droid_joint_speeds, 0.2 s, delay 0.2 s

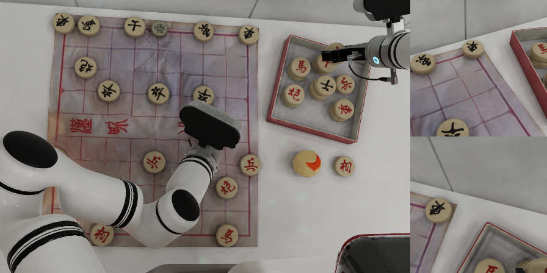R joints 61 82 -142 -71 -115 -55 218, 468 -165 95, 35 10 -93, 26 -97 -1, 45. L joints -48 -88 1 -108 16 56 70, 325 78 56, 54 -31 -78, -48 -88 1, 45. Camera 153 209 870, 17 -11 -98, -1 -99 11

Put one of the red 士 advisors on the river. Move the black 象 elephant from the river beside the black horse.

[0.01, 0.05, -0.04, -0.21, -0.17, -0.08, 0.30, 0.37, -0.04, 0.16, -0.12, 0.07, -0.20, -0.04, -0.08, 0.38]
